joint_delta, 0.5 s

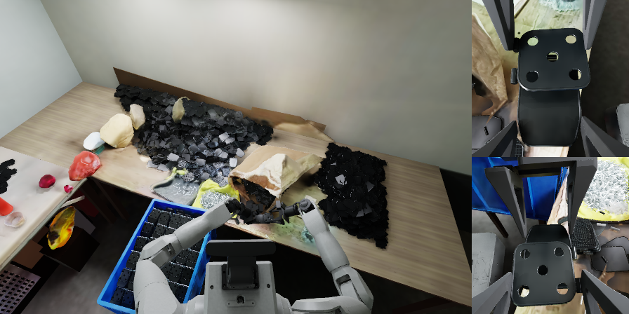R joints -14 -44 20 92 -12 -12 76, 536 -220 174, 3 81 -58, 100 -6 -3, 60. L joints 43 25 -65 -88 16 32 46, 539 -145 148, 0 -71 -70, -100 3 -3, 55. Camera -64 31 1389, 65 -4 -76, -2 -100 3

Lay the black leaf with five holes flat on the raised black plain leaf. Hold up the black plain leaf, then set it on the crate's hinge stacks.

R496511510489507506493477 L500500500500500500500481
